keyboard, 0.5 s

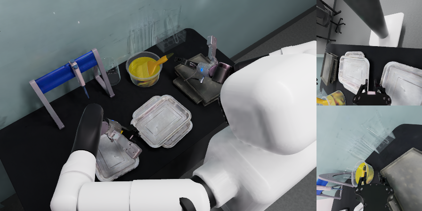R 109 970 873, -59 44 67, 71 69 17, 44. L -98 1030 498, 48 86 18, -59 46 -66, 25. Camera 1103, 0 84 54, 100 0 0

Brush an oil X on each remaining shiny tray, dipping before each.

R> a25 r6 s3 k1 e3 j6 L> d1 f2 w3 k1 e2
